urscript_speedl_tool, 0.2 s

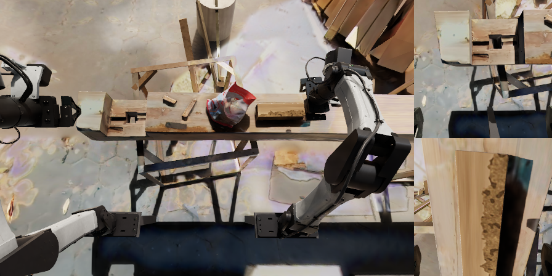R 359 702 367, 0 98 19, 6 19 -98, 98. L -367 501 239, 0 89 45, 100 1 0, 98. Camera 812, 1 95 32, 100 -1 0

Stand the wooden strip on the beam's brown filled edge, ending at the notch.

speedl(in_tool([0.001, -0.004, 0.011, 0.01, -0.02, 0.05]), a=5) # right
rq_move(0) # right
speedl(in_tool([0.000, 0.000, 0.000, 0.00, 0.00, 0.00]), a=5) # left
rq_move(0) # left
